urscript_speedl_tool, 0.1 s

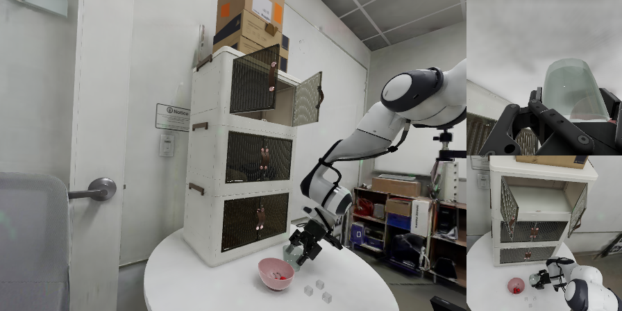R 260 400 719, -64 75 -17, 23 -2 -97, 75. Camera 442, 0 2 100, 100 -7 0

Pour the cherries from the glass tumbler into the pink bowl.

speedl(in_tool([0.000, 0.000, 0.000, 0.03, 0.03, -0.03]), a=5)
rq_move(0)
